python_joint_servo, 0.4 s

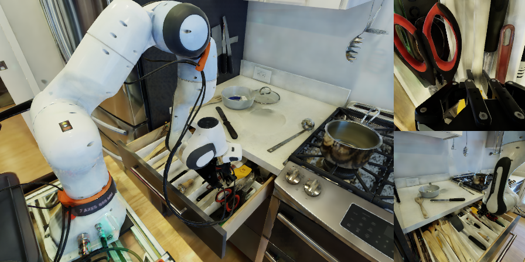R joints -4 45 -4 -141 -2 203 -1, 467 -84 -110, 27 -8 -96, 9 99 -5, 18. Camera -50 -505 637, 52 62 -59, 75 -66 -2
arm.servo_j([-0.078, 0.790, -0.077, -2.469, -0.027, 3.542, -0.015])
arm.gripper.move(0.018)

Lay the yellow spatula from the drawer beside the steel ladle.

arm.servo_j([-0.074, 0.588, -0.081, -2.386, -0.038, 2.989, -0.030])
arm.gripper.move(0.000)
